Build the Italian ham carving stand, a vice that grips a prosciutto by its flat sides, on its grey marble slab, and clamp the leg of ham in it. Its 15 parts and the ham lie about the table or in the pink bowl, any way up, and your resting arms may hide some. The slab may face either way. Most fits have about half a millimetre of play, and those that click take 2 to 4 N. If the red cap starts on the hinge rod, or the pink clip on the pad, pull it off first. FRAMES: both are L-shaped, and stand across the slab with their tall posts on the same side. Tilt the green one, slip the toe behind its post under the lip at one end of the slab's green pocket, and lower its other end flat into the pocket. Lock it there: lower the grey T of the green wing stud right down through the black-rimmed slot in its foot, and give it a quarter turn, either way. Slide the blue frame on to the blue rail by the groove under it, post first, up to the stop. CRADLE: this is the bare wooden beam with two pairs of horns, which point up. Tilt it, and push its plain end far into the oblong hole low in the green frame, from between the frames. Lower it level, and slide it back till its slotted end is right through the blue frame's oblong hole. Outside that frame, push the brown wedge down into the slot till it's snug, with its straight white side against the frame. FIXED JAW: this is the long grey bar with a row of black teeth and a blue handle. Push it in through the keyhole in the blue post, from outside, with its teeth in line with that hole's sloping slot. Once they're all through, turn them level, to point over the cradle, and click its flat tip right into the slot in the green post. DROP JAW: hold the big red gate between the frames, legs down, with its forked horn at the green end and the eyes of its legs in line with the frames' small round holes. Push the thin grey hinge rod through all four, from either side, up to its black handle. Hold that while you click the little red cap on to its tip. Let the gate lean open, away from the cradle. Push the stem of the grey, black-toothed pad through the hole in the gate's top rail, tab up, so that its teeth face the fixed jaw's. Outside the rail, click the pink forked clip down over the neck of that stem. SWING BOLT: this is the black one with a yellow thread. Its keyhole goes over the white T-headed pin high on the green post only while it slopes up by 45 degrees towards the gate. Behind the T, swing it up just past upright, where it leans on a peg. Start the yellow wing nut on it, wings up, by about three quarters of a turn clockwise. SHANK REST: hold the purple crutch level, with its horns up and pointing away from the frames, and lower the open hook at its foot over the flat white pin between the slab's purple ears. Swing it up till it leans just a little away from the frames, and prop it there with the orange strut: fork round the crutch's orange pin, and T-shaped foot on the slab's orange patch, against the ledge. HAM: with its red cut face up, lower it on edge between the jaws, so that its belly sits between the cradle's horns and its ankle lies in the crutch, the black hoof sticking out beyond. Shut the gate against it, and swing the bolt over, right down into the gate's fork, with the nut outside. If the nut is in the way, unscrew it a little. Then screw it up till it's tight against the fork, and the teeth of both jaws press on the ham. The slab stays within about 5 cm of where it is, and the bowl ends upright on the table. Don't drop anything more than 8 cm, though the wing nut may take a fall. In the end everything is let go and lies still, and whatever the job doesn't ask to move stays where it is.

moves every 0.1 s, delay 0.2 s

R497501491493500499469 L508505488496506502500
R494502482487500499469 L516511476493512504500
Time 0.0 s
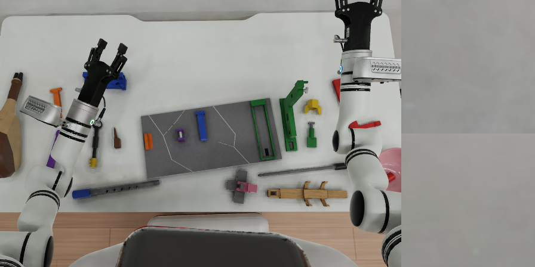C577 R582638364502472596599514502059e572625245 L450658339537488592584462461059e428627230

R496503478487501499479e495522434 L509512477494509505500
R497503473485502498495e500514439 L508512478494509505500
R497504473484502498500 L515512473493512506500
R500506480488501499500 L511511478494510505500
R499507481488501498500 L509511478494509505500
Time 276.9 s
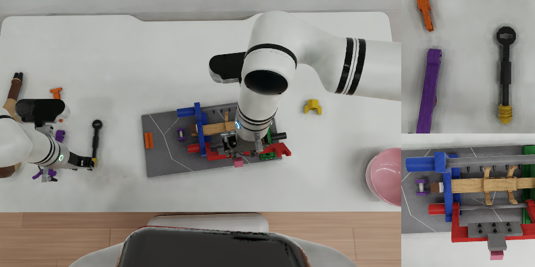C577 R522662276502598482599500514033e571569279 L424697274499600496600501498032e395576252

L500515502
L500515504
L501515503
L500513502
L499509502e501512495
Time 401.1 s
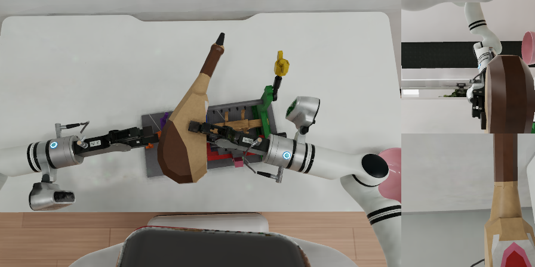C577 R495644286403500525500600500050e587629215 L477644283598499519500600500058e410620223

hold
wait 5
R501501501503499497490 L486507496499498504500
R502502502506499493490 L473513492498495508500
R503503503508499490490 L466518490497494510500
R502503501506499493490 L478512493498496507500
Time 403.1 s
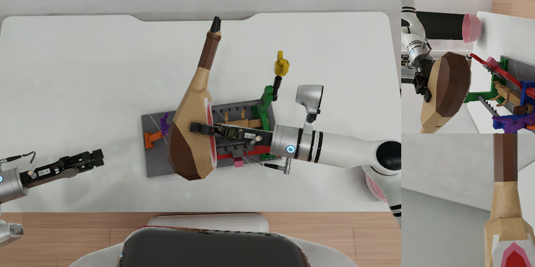C577 R498646288405521521527593526050e595624220 L447659273588531536470595490058e399611204

R505505506513494485490
R505505506513494485490
R505505506512493486490
R505504506512493486490
R506505507512492486490
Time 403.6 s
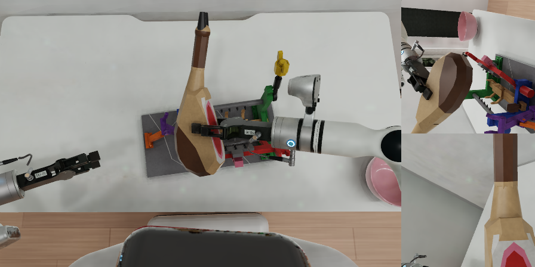C577 R500648289409538518542579545050e601619227 L445659273587533536469595490058e399610203

R506504507513491486490
R506504507512491486490
R505504506512491486490
R505504507511490487490
R505503507511489487490
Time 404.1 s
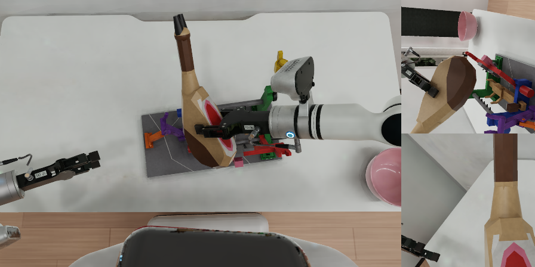C577 R502651291418556513549557566050e604612239 L445659273587533536469595490058e399610203

R505503509511489487490
R506504509510489487490
R506504509510489487490
R506504509510488487490
R505503509509487488490
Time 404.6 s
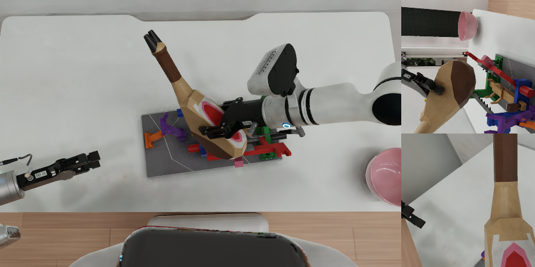C577 R504652292430571508544534583050e602604252 L445659273587533536469595490058e399610203

R505503510508488488490
R505503510507488489490
R505503509508486489490
R505502509507486489490
R505502509506486489490
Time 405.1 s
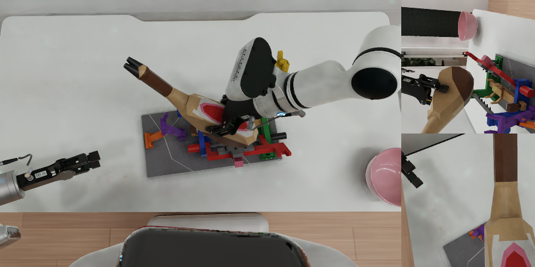C577 R507655294445583503527515595050e596595263 L445659273587533536469595490058e399610203

R504502509505486489490
R503503508505486489490
R502503507504486490490
R503504507504485490490
R502510506503490493490
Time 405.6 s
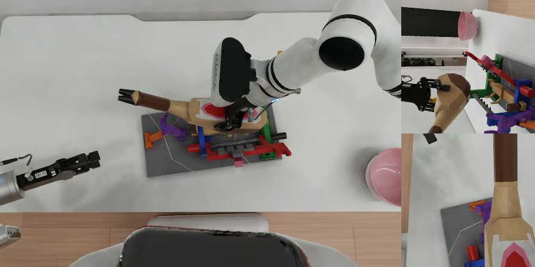C577 R510656297462592498502503600050e587588272 L445659273587533536469595490058e399610203

R500514505502496497490
R501516505501499498490
R501513506501499499490
R501511505
R500509505501500499490
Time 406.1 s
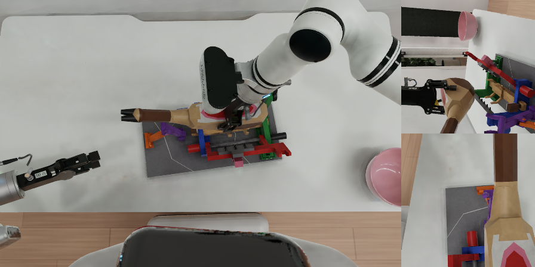C577 R510661298470595496489501599050e581586275 L445659273587533536469595490058e399610203

R501509504
R501509504501499499490
R500508505
R501507505
R500504505
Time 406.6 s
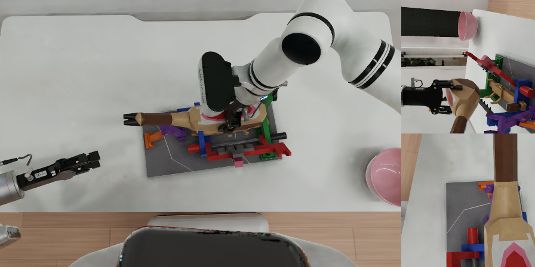C577 R511665298472596495487501599050e579588275 L445659273587533536469595490058e399610203

R501502504
R501501504
R501501504
R501502504
R501501503
hold
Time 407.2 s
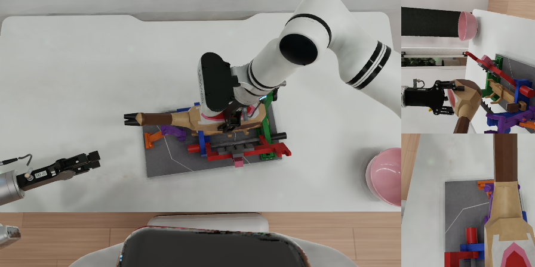C577 R510666299472596496487501599050e579588275 L445659273587533536469595490058e399610203

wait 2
R500506500501499499490
R500511500
R500512499
R499510500
R500509501
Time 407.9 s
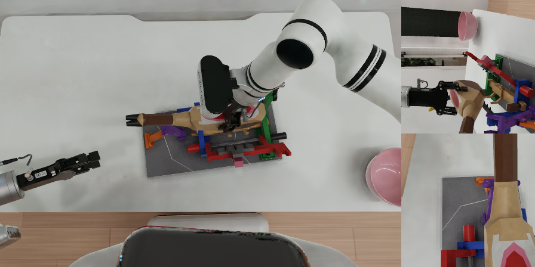C577 R511669299473596497486499599050e578590274 L445659273587533536469595490058e399610203

R499505500
R500505499
R499506500
R500508500
R500506500
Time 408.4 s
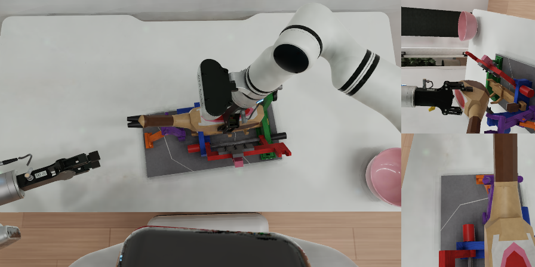C577 R511673300473596497486499599050e578591274 L445659273587533536469595490058e399610203

R500503499
hold
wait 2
R499503500
R499506500499500499490
R500508500
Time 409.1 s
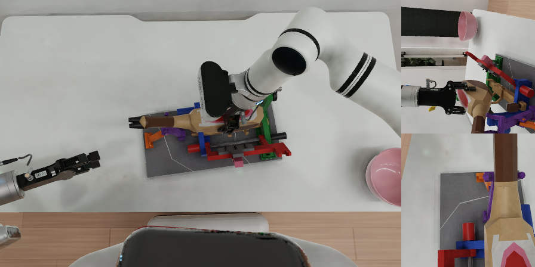C577 R511675300473596497486499599050e578593273 L445659273587533536469595490058e399610203

R500507500
R499506500
R500507500
R500507500
R500506500
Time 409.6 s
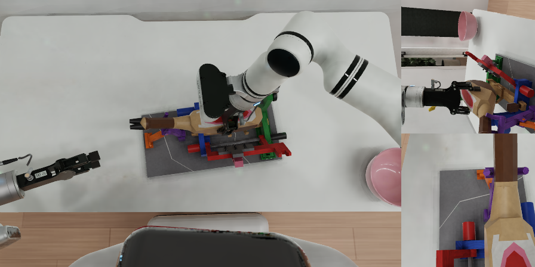C577 R511678300474596496486500599050e576594273 L445659273587533536469595490059e399610203

R500505500
R500505500
R500505500
R500506500
R500504500
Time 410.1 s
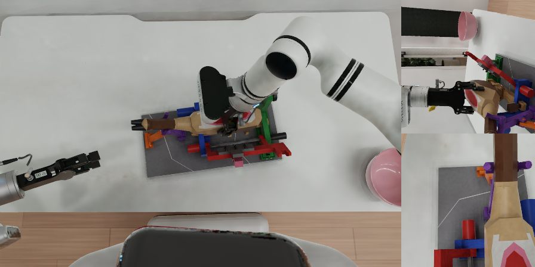C577 R511681300474596496486500599050e576595273 L445659273587533536469595490059e399610203

hold
hold
hold
R500500499500500500514
R500500499500500500509
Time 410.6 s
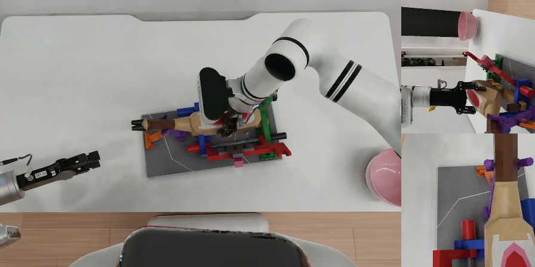C577 R510682300473596496486500599050e575596273 L445659273587533536469595490059e399610203

R500500500500500500508
hold
hold
hold
hold
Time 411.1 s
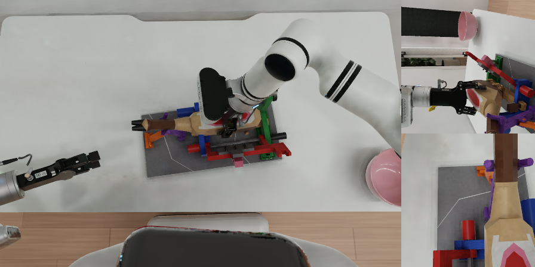C577 R510682300473596496486500599058e576595273 L445659273587532536469595490059e399610203

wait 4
R507479501500502499500
R514457502500505499500
R517453507500510498500
R518462507500515497500
R516470506499517496500
R515474505499517497500
R514477505500517497500
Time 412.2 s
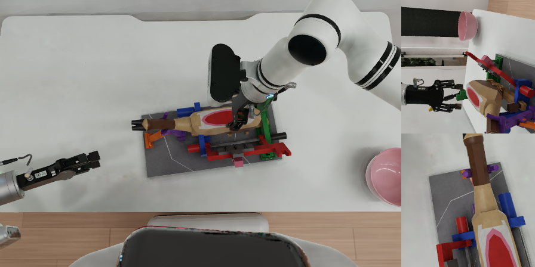C577 R517665301476597499505503600058e582587274 L445659273587532536469595490059e399610203

R514478505500517497500
R514479506500517497500
R514479505500517497500
R514480505500517498500
R514481505501517498500
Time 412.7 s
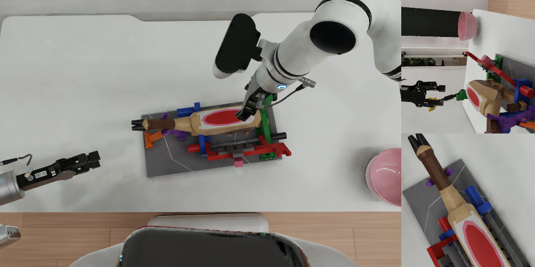C577 R524655303482598504538503592058e585580275 L445659273587532536469595490059e399610203

R515483505501518498500
R514483505501518498500
R514484505501518498500
R514485505501517498500
R514486505501517499500
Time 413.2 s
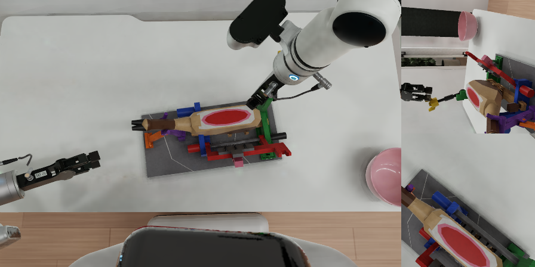C577 R531646306487599510567501574058e588575274 L445659273587532536469595490059e399610203

R514486505501518499500
R514487504502518499500
R514488504502517499500
R513491505502515500500
R511493505502513500500
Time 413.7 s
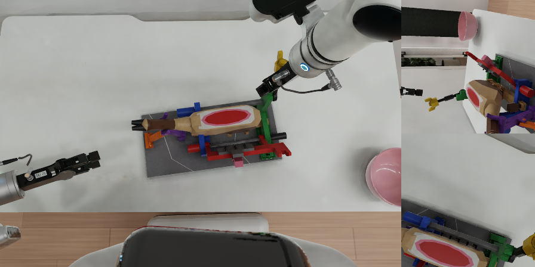C577 R538640308493599514588500548058e590571273 L445659273587532536469595490059e399610203

R510495503502511499500
R507497502501506499500
R506497502501506500500
R507497503501508500500
R509497503502509500500
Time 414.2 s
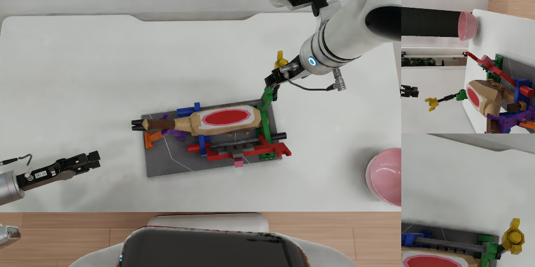C577 R542638309496598517595499530058e591569273 L445659273587532536469595490059e399610203

R509497503502509500500
R506498502501505499500
R503498501
hold
hold
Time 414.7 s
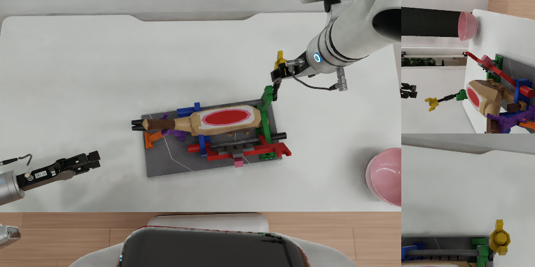C577 R544637310498598520598498518058e592568272 L445659273587532536469595490059e399610203

hold
L515505499494505502460
L529509498488509504460
L522505499493508504460
L520507499494508505473
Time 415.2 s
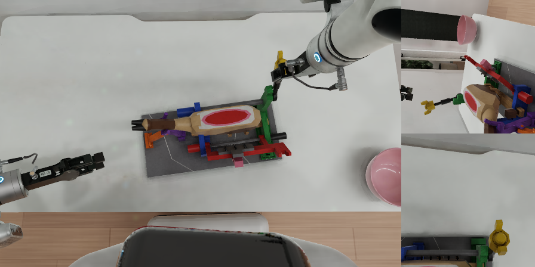C577 R545637310498598520598498518058e592568272 L449661272588536531468593484038e399610205

L526513496489509507486
L533513497489511508500
L532514497490512510500
L531515497491512512500
L530515497492511513500
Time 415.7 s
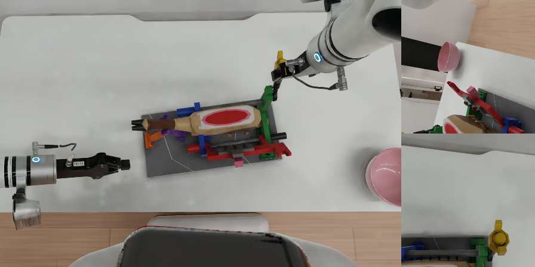C577 R545636310498598520598498518058e592568272 L463666271587548509455585472000e398610214

L528515498494510514500
L528515500496510515500
L529514503499510516500
L530514504501510517500
L532513506505509516500
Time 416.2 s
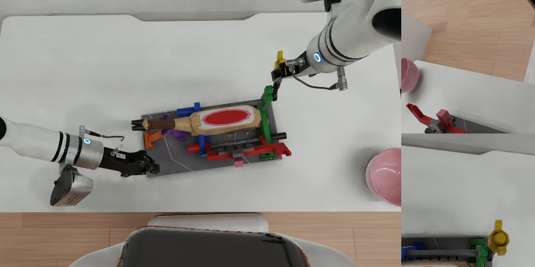C577 R545636310498598520598498518058e592568272 L477675269572568487432566469000e401609231

L534511508508508516500
L537508507511507512500
L538504505512508508500
L532504502510506506500
L528502501509505503500
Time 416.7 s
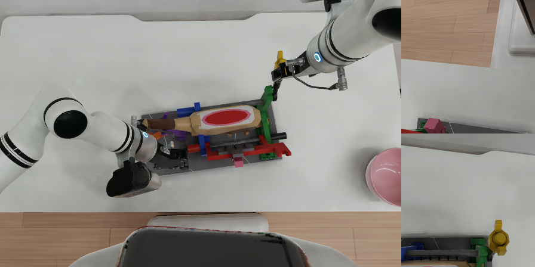C577 R545636310498598520598498518058e592568272 L493682272549586487413547483000e411609249

L523501499508504501500
L519501498506503501500
L515501498504503501500
L512500499503502501500
L510500499503501501500
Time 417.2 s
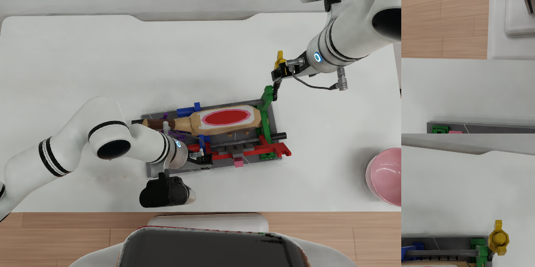C577 R545636310498598520598498518058e592568272 L504683272544590496410544494000e420611253

L509500499503502500500
L508500498503502500500
L508501499503501501500
L509500499
L505500499
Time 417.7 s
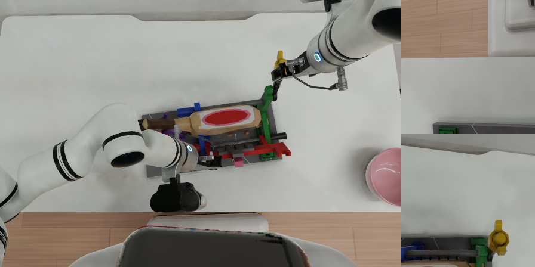C577 R545636310498598520598498518058e592568272 L508683272543591499410543498000e424612255

hold
hold
hold
L503508501501501500500
L507516502
L509520502
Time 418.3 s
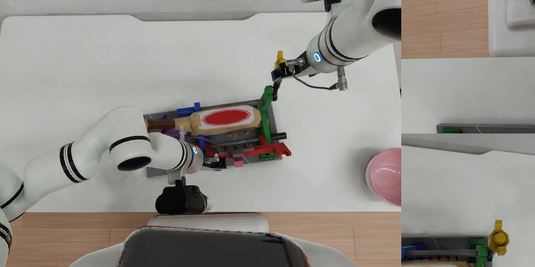C577 R545636310498598520598498518058e592568272 L510684272542591500409542499000e426613255

L509520501
L505510507
L501500514
L500493518
L498493517
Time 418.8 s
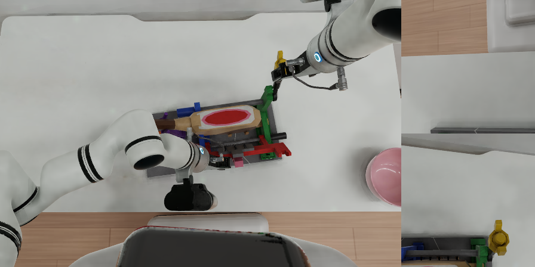C577 R545636310498598520598498518058e592568272 L513691274542591500409542500000e429615254

L497496514
L497498513e499492508
L497498512e499491508
L496498514
L496499512
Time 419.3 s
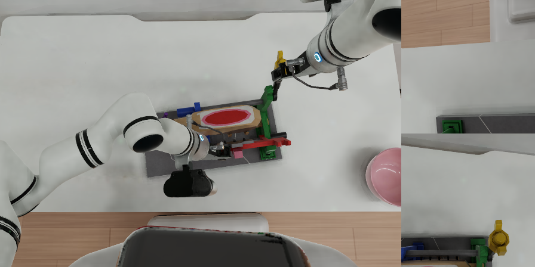C577 R545636310498598520598498518058e592568272 L513689279543590499410543500000e430612257

L497500509
L497501508
L497501508
L496501509
L497501508
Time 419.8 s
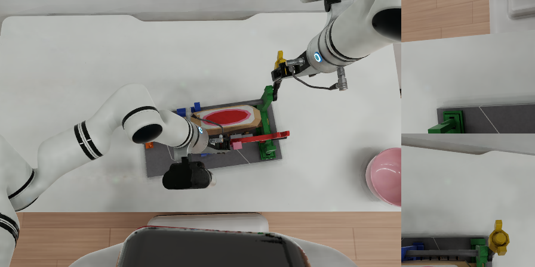C577 R545636310498598520598498518058e592568272 L513688282543590499410543500000e430610259

L497502506
L497502503
L497502502
L498502501
L498502501
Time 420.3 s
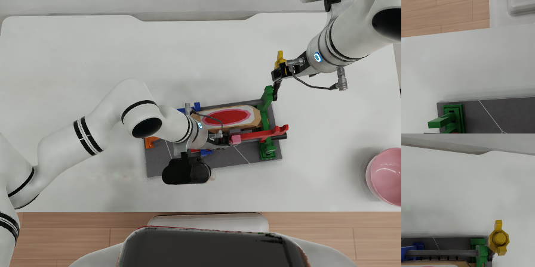C577 R545636310498598520598498518058e592568272 L513687284543590500410543500000e431610260

L497502501
L497502502
L498502501
L498502501
L497502501
L497502502
L498502501
L498502501
R499509509500500500484 L497502501
R497518518500501500484 L497502502
R495523521499501500489 L498502501
R495522518 L498502501
R496514512 L497502501
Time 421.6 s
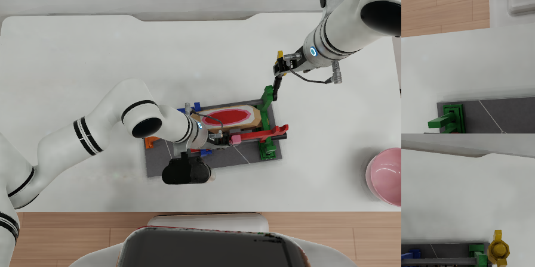C577 R545641315499598520599497517044e591570273 L513687284543590500410543500000e431610260

R497513508 L497502502
R497514507 L498502501
R497514506 L498502501
R498512505 L497502501
R499509503 L497502502
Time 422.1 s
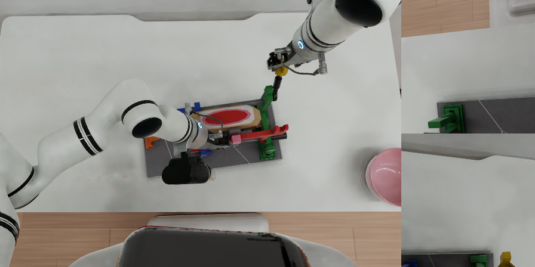C577 R543648321499598520599497517042e587574275 L513687284543590500410543500000e431610260

R499509502 L497502501
R499509501 L498502501
R499507500 L498502501
R500507500 L497502501
R500508501 L497502502
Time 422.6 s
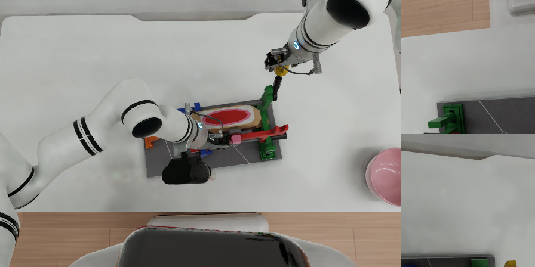C577 R543652322499598519599497517042e586576275 L513687284543590500410543500000e431610260

R500508500 L498502501
R499505500 L498502501
R499503499 L497502501
L497502502
L497502501
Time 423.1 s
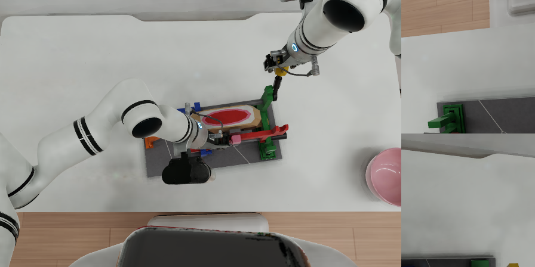C577 R543654323499598519599497517042e586577275 L513687284543590500410543500000e431610260

L498502501
L498502501
L497502501
L497502502
L498502501
L498502501
L497502501
L497502502
L497502501
R500500500500500500460 L498502501
R500500500500500500460 L498502501
R500500500500500500470 L497502501
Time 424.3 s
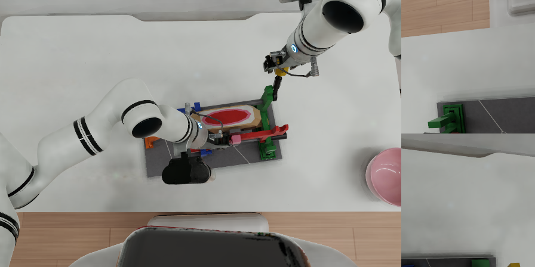C577 R543654322499598519599498517036e586578275 L513687284543590500410543500000e431610260

R500500500500500500473 L497502502
R500500500500500500473 L498502501
R500500500500500500473 L498502501
L497502501
L497502502
L497502501
L498502501
L498502501
L497502501
L497502502
L498502501
L498502501
L497502501
L497502502
L497502501
L498502501
R502498489500500500505 L498502501
R503496477 L497502501
R506498470 L497502502
